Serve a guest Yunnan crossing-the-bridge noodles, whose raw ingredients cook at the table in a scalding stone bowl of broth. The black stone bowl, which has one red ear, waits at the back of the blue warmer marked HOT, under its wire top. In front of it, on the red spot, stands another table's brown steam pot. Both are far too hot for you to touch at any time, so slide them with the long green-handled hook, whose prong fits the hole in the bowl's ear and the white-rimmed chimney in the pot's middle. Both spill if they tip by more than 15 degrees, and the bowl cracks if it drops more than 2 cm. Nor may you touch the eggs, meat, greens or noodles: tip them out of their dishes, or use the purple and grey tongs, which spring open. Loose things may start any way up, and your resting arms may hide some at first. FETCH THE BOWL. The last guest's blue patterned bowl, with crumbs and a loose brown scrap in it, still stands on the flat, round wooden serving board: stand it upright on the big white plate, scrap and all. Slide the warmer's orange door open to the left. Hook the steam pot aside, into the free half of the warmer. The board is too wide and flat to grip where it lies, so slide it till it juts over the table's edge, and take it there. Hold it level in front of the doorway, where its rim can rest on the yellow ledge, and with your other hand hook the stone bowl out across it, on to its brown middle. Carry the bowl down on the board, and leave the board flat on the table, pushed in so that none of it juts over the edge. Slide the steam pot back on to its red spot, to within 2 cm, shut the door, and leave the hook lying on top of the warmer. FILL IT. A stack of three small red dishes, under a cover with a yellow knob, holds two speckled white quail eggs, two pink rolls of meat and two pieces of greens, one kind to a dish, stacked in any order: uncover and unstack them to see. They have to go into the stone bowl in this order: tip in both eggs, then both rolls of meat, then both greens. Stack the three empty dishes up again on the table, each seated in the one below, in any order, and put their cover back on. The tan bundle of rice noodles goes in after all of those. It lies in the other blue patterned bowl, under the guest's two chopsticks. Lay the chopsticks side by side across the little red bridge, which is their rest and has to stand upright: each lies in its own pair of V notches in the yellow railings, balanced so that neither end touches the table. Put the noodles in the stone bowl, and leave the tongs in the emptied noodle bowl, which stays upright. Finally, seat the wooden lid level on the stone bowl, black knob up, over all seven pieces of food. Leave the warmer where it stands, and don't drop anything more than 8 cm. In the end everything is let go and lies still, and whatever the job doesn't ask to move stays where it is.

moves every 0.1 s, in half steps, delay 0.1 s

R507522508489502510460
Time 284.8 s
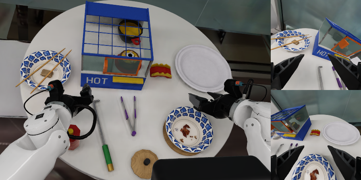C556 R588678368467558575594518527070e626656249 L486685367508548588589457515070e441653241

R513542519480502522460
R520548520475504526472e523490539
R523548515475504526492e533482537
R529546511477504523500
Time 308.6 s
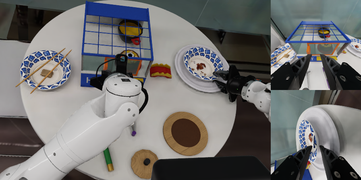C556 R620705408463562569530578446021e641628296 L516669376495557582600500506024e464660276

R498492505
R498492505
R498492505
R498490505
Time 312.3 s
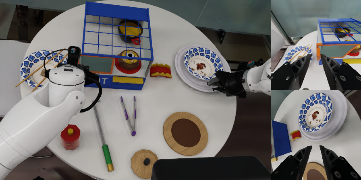C556 R608695386470587539587542472021e648615292 L484674381496558582600500505024e439648269

R434508466495472474500
R438512465495472474500
R442516464495470474500
R448516464494472477500
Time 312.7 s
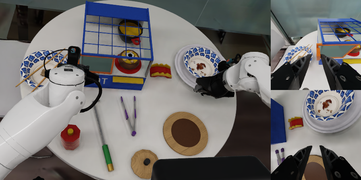C556 R596697379482593530597523489021e646617296 L484674381496558582600500505024e439648269

R459514468495478481500
R467512474497482486500
R480508486499490492500 Le492492503
R485508488499492492500 Le492492503
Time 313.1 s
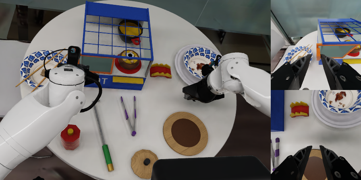C556 R589700373489596525599510503021e643619300 L484674381496558582600500505024e439648269

R487508488498490490500e493492515
R484510485497490492500e491492516
R488508490498492494500
R488508490498494494500
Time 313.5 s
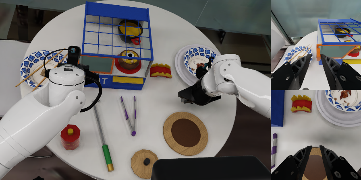C556 R586702371493597524600505508021e642618302 L484674382496557582600500505024e438647269

R490504491500494494500
R488504491499494496500
R491506493499494496500
R493504494501494496500
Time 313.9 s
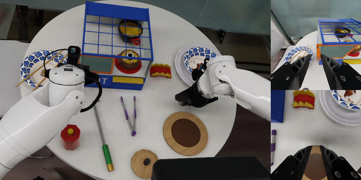C556 R585703369496597522599502512021e641619303 L484674382496557582600500505024e438647269

R497502497
R496502499e496492508
Re496492508
hold
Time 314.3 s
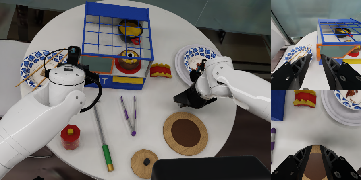C556 R584703368497597523599500514021e640618303 L484674381496558582600500505024e438647269

hold
hold
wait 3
R500506500500500500523 L504484475
R500510500500500500523 L507466450
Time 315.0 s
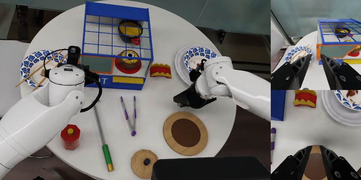C556 R584703369497597523599500514027e640618304 L485674380496558582600500505024e438647269

R502510499499500498513 L506468459
R502512499 L509478473502500482500
R502516499 L509486473502500465500
R501526497 L504484477503500463500
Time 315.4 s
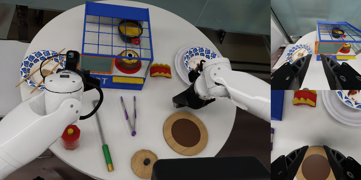C556 R584705369497597523599500514045e640619304 L486669373501558582600492505024e435646263

R499534498 L501486480501502463500
R501528497 L503486486501502461500
R501518497e496494508 L500486489501500463500
R502508495e501488504 L501484496501500463500
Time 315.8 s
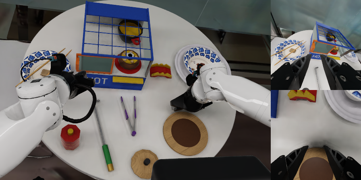C556 R584711369497597523599500514045e639620305 L488666369518555582593464503024e431643254

R504502488 L498484501501502461500
R506500475 L495486508501502461500
R507500466 L492488514501500463500
R509502454 L488490509501500463500
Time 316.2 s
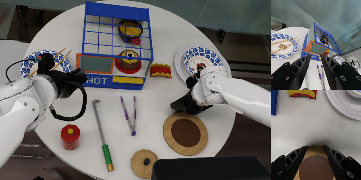C556 R584711366497597523599500514045e640619304 L489663369535547581579439501024e429642248

R510502447 L485492501501500461500
R512504440 L478500487499500462500
R512506440 L478506474499502462500
R512506440 L476508468499502462500
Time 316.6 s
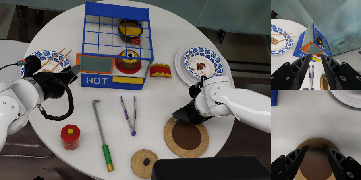C556 R585711357497597524599500513045e644617299 L487662368548534581559419500024e430642242

R512506440 L476508468499500462500
R511506438 L477510466499500462500
R511506438 L475512462499502462500
R510506458 L473514461498502465500
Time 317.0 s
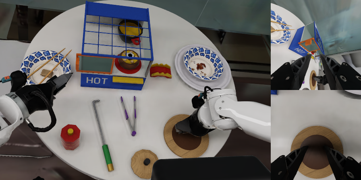C556 R586711346497597524599500513045e648614293 L483663360558520579534406499024e432643234

R507506478 L475514462497500469500
R505506490 L481510471498500477500
R505506490 L485508476500500483500
R505506490 L486504480501498485500
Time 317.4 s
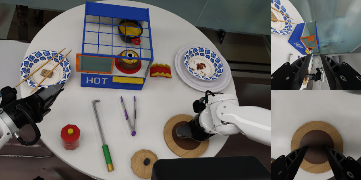C556 R587711344497597524599500514045e649613292 L480665353562509578514401499024e434643228

R505506490 L487508483500498487500
R505506490 L489504487498500490500
R505506490 L491502488499500492500
R505506490 L492500490502500493500
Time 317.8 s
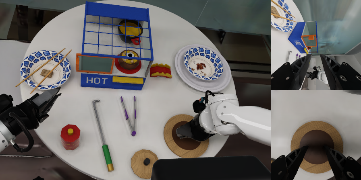C556 R587711344497597524599500514045e649613292 L478666350562504578506400500024e435643226

R505506490 L492502490500500494500
R505506490 L491504488500500494500
R505506490 L495502491500500494500
R505506490 L496502495
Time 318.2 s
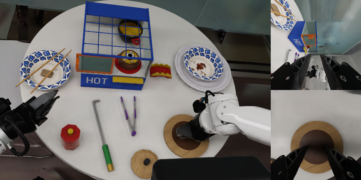C556 R587711344497597524599500513045e649613292 L477666348563501578501400500024e435643225

R505506490 L497500499
R505506490
R505506490
R505506490
R505506490
R505506490
R505506490
R504488505496500499500
R501470521493500498500
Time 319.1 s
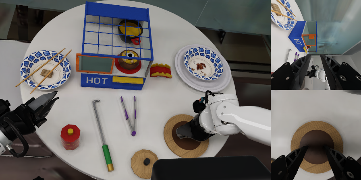C556 R587711343497597522599500514045e649614292 L477667347563500578500400500024e436643225

R497472555490500497500
R492488571487500498500
R495498557491502499500
R497498556490502497500
